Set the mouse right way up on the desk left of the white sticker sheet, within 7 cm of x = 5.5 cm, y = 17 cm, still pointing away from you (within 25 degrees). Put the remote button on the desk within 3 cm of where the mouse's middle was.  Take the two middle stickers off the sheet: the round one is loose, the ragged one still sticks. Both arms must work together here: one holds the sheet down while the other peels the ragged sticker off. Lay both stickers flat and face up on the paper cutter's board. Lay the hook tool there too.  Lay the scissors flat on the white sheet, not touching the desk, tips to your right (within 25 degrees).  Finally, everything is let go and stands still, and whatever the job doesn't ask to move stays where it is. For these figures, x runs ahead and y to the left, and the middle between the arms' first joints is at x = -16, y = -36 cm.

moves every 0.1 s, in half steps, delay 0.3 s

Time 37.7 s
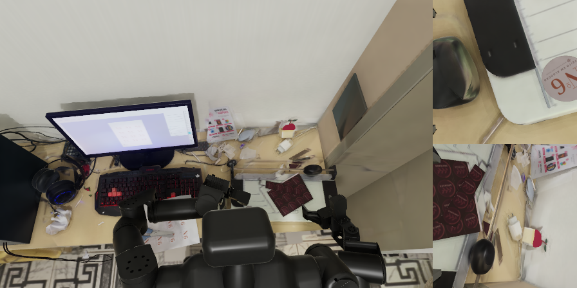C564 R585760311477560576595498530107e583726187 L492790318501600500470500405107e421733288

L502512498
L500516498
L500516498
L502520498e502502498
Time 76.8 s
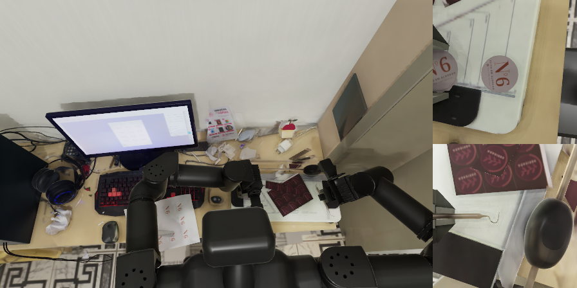C564 R604783318497599510595500532006e636685255 L525783322501600500401501486050e443704311

hold
hold
hold
hold
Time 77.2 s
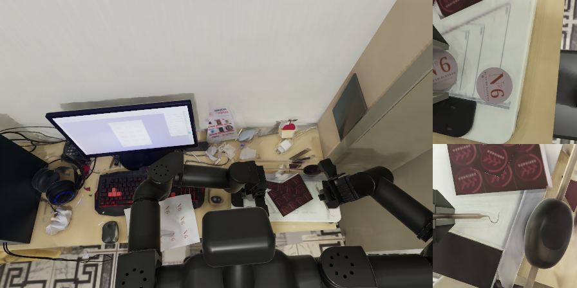C564 R604783318497599510595500532006e636685256 L528783321500600499401500486050e447704311

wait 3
R497508496 L500510500
R495516493 L500520500
R495522491 L500524500
R497524494 L500524498
R497520496 L500520500e499530490
R500516496 L500516500e497532490
R500510498500500500515 L502510496498498498514
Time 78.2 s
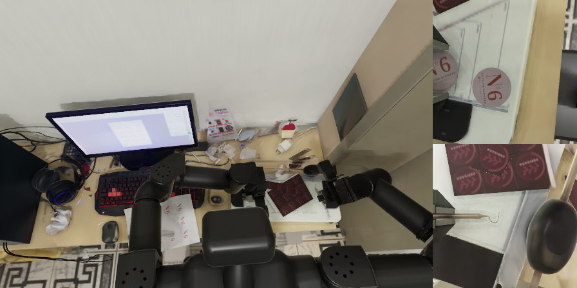C564 R603786317497599510595499532006e636685256 L528787321500600499401500486050e447706310

R500506498500500500515 L500502500500498500511
R500502500500500500512 L500498502502498500507
hold
hold
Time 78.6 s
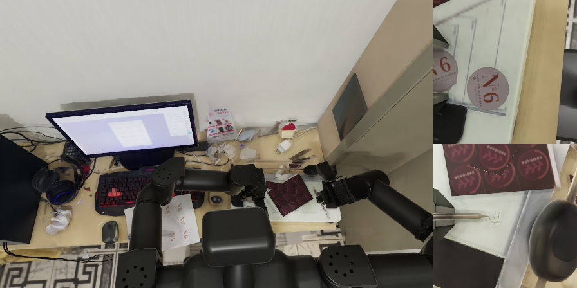C564 R603788317497599510595500532012e636686256 L528790321500600499401500486056e447710309

hold
hold
R500488500 L500488502
R500476500 L500476500
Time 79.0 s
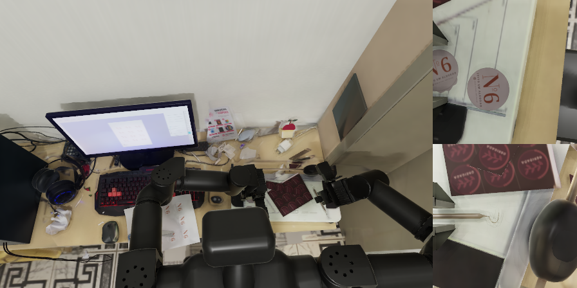C564 R603789317497599510595500532020e636686256 L528790321500600500401500486060e447710309

R500472502502500500540 L500468502500500500530
R501474504502500500540 L500468502500500500530
R502478502500500500540 L501470504500500498521e492502499
R500476504500500500540 L502470502500500498506e492504499
R500476504502500500528 L500472498
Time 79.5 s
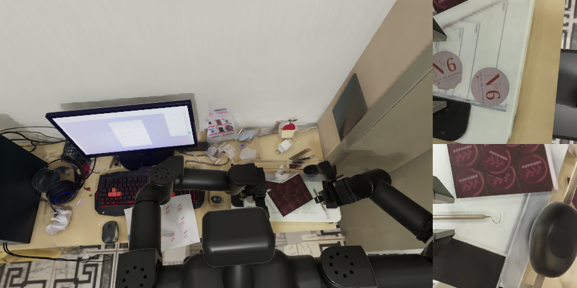C564 R603785316497600509595500532041e636685255 L528785321500600500401500486077e446709309

R501476504502500498515 L500472500
R502486502 L502482502
R500494504 L502494502
hold
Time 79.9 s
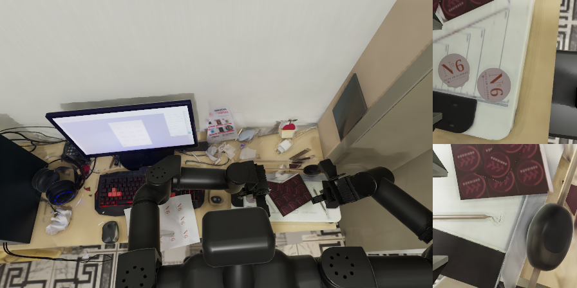C564 R603781316497600509595500532088e636684254 L528780321500600499401500486090e445708309

hold
hold
hold
hold
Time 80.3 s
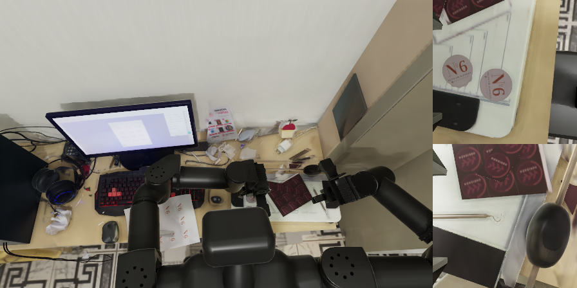C564 R603780317498600509595499532090e636684254 L528778321501600500401501486090e445707309

hold
hold
hold
hold
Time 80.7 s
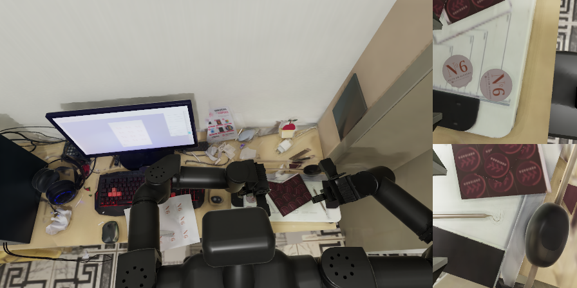C564 R603780317498599510595499532090e636684254 L528778321501600500401501486090e445707310

hold
hold
hold
hold
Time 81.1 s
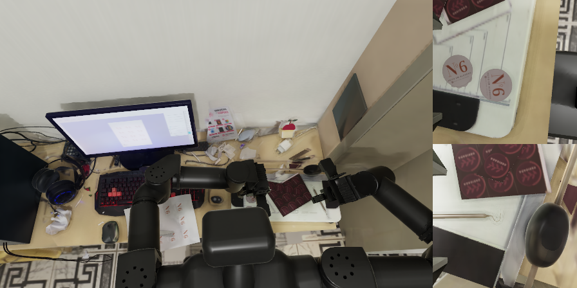C564 R603780317498599510595499532090e636684254 L528778321501600500401501486090e445707310

done
